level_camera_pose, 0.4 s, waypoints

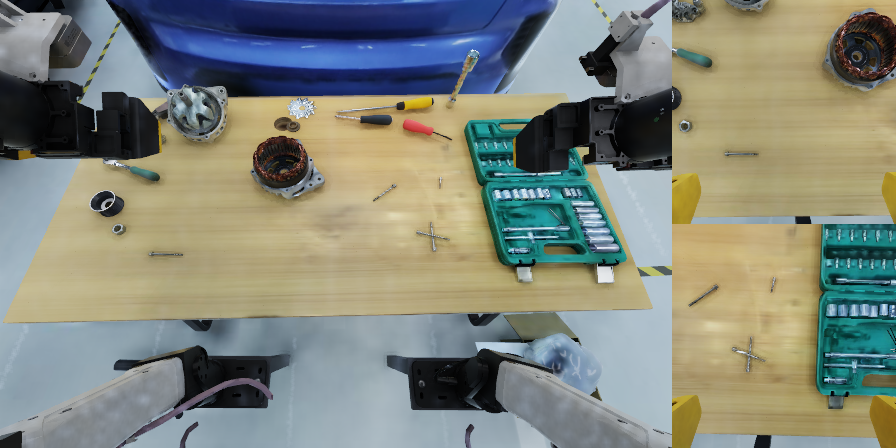R 282 266 219, -2 89 45, 100 0 5, 87. L -272 244 218, -1 89 45, 100 0 2, 94. Camera 557, 0 91 41, 100 0 0
R571566305498589545600500505087 L432561305499589545600500502094

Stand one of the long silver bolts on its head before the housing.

R567576304478585547592502539072
